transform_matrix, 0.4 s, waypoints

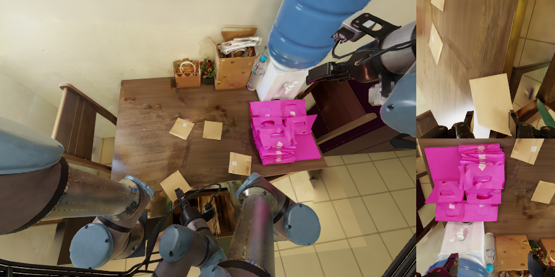R 372 -367 443, 49 -2 -87, 0 100 -2, 88. L 130 87 48, 66 38 -64, -64 -16 -75, 48. Camera 71 -7 769, 40 -7 -91, -9 -100 3
right matrix: -0.870 0.005 0.493 0.372 -0.006 1.000 -0.020 -0.367 -0.493 -0.020 -0.870 0.443; gripper: 0.088
left matrix: 0.396 -0.636 0.662 0.130 -0.908 -0.165 0.385 0.087 -0.136 -0.754 -0.643 0.048; gripper: 0.048

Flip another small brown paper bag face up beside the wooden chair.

left matrix: 0.548 -0.418 0.724 0.117 -0.836 -0.277 0.473 0.078 0.002 -0.865 -0.501 0.022
